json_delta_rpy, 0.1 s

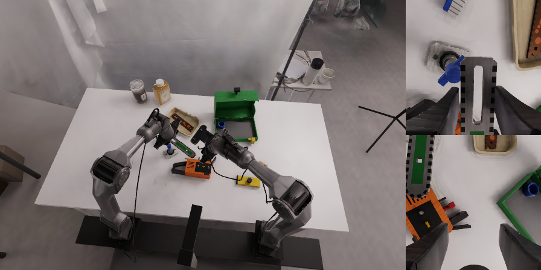R 305 -42 204, 44 18 -88, 78 -56 27, 49. L 369 143 140, 23 -5 -97, 79 -57 22, 32. Camera -150 -30 1059, 51 2 -86, 6 -100 1

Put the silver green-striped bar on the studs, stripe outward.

{"right": {"position": {"x": -4.0, "y": 3.5, "z": -2.5}, "rotation": {"roll": -0.3, "pitch": 0.0, "yaw": 0.7}, "grip": 0.50}, "left": {"position": {"x": -2.4, "y": -4.5, "z": -2.6}, "rotation": {"roll": -0.6, "pitch": 0.0, "yaw": 0.9}, "grip": 0.00}}
